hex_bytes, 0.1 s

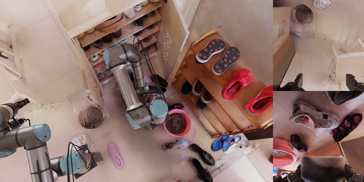R 88 1692 543, 76 64 6, 2 -13 99, 80. L -620 993 233, -24 88 40, -86 0 -51, 87. Camera 1979, 0 95 30, 100 0 0

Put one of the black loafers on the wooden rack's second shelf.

7028C76FD7958007D289380080080080080080001C
